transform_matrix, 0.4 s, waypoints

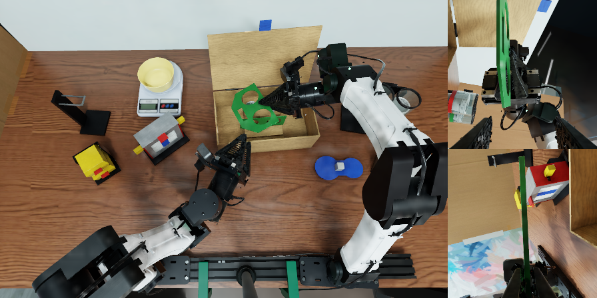R 405 -49 216, 0 95 -31, -7 -31 -95, 3. L 293 1 226, 88 -46 10, 4 28 96, 41. Camera 64 34 799, 35 3 -94, 1 -100 -3
right matrix: 0.998 -0.070 -0.001 0.405 -0.021 -0.307 0.951 -0.049 -0.067 -0.949 -0.308 0.216; gripper: 0.003
left matrix: 0.471 0.035 0.882 0.293 0.843 0.277 -0.461 0.001 -0.261 0.960 0.101 0.226; gripper: 0.041

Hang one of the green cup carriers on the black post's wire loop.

right matrix: 1.000 -0.018 0.017 0.403 -0.022 -0.292 0.956 -0.051 -0.012 -0.956 -0.292 0.239; gripper: 0.000
left matrix: 0.471 0.037 0.881 0.293 0.842 0.278 -0.462 0.001 -0.262 0.960 0.100 0.226; gripper: 0.040
